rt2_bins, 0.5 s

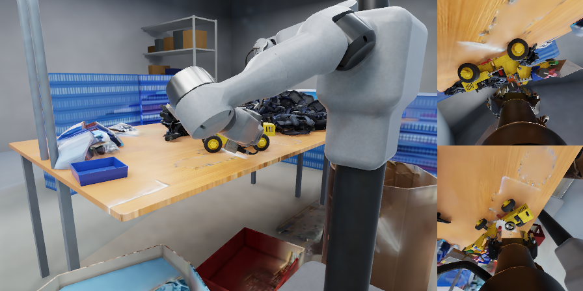R 485 -137 166, -13 47 -87, -96 -27 0, 63. L 486 4 151, 77 -64 1, 58 71 40, 37. Camera -249 853 295, 67 -71 -23, -73 -68 0

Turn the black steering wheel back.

0 128 128 128 128 128 128 68 129 129 128 129 127 128 102
